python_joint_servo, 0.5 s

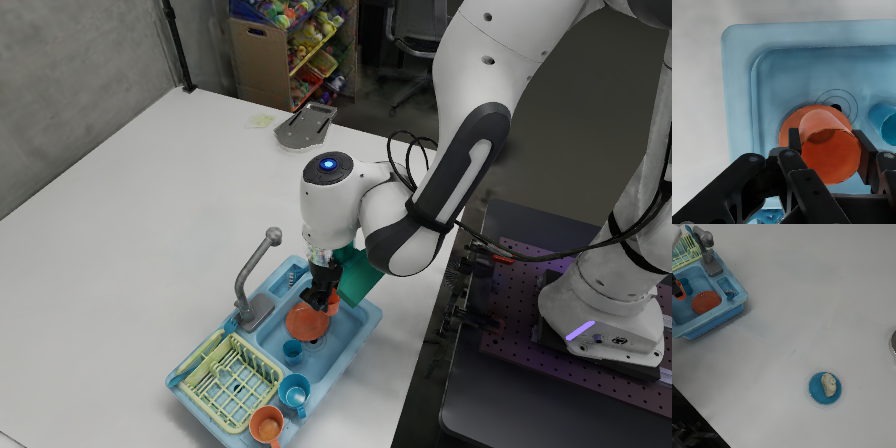R joints -7 20 25 -138 -17 155 50, 462 172 177, -1 2 -100, 30 95 2, 40. Camera 299 539 884, 24 -60 -76, -93 -38 0
arm.servo_j([-0.130, 0.358, 0.432, -2.410, -0.302, 2.705, 0.879])
arm.gripper.move(0.040)

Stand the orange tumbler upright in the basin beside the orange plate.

arm.servo_j([0.044, 0.507, 0.347, -2.333, -0.464, 2.763, 1.007])
arm.gripper.move(0.000)
